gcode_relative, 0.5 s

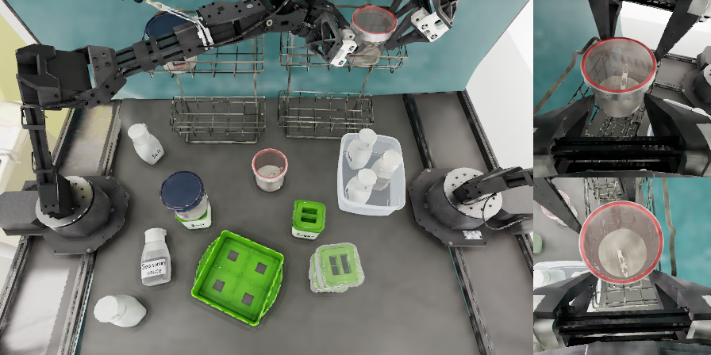R 261 -249 319, 8 59 -81, 99 -11 2, 58. L 252 -176 316, 30 -85 -42, -95 -32 -2, 58. Camera -258 -1 701, 45 0 -89, -2 -100 -1

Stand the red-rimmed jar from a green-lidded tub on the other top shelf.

T1 G91 G1 X-1.9 Y-15.6 Z22.6 A0.1 B0.4 C0.1 S63.0
T2 G91 G1 X-6.8 Y17.4 Z19.9 A0.2 B0.0 C0.1 S63.0
